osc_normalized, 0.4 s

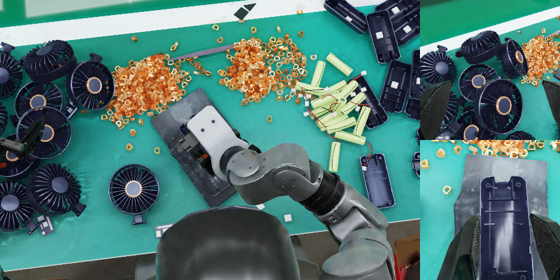R 250 3 53, 55 36 -76, 55 -84 0, 43. L 295 271 180, 72 -34 -61, -40 -92 4, 82. Camera 69 15 905, 20 -3 -98, -12 -99 0

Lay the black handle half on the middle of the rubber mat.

[-0.003, 0.011, -0.042, 0.000, 0.000, 0.000, 0.26, 0.000, 0.000, 0.000, 0.000, 0.000, 0.000, -1.00]
